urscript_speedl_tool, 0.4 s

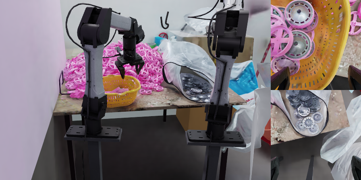R 369 247 1122, 4 90 44, 100 -1 -8, 98. L -23 409 1189, 1 97 23, 88 -11 46, 77. Camera 554, 0 38 92, 100 -1 0

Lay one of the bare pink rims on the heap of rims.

speedl(in_tool([0.000, 0.000, 0.000, 0.00, 0.00, 0.00]), a=5) # right
rq_move(0) # right
speedl(in_tool([0.066, -0.114, -0.051, 0.04, 0.01, -0.28]), a=5) # left
rq_move(54) # left
